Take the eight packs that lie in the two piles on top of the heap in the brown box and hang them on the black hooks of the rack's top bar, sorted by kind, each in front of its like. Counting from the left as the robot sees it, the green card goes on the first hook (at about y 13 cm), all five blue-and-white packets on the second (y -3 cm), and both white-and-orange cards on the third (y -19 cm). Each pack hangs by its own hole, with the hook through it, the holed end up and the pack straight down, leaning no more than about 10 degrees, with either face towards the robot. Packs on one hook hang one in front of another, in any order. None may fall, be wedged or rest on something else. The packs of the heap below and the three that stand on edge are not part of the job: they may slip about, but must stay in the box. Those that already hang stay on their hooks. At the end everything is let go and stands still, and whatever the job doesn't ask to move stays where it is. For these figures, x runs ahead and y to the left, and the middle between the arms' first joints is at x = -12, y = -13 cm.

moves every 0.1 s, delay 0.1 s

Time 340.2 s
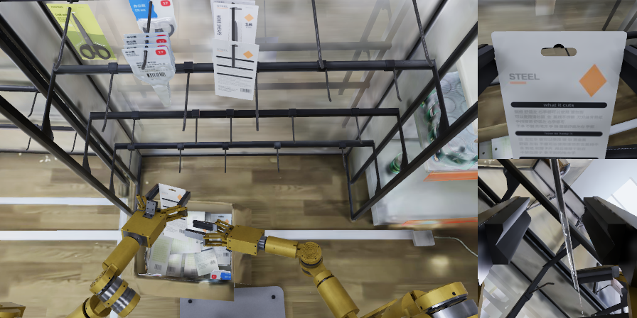C570 R462827319406523525466430437044e586790238 L453800346533552579594487470087e383791234

L490465503518499502490
L491464503517500501490
L496462503517499501490
L500459504518498501490e498497483
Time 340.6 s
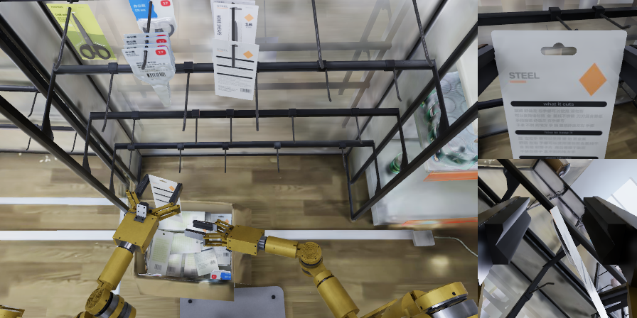C570 R462827319406523525466430437044e586790238 L449782349531528591595495470087e376791227

L513458503516498501490e513499489
L520457504515497500490
L530454504514497498490
L535457503512497498490
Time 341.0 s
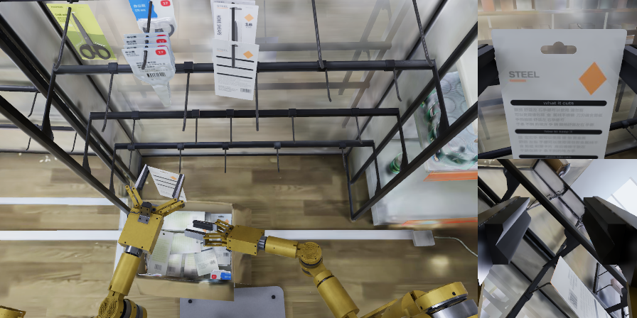C570 R462827319406523525466430437044e586790238 L457764350527507596596501473087e383790226

L538456503511497497490
L538455503511496497490
L537454503511496497490e535496539
L538454503511497498490e533493545
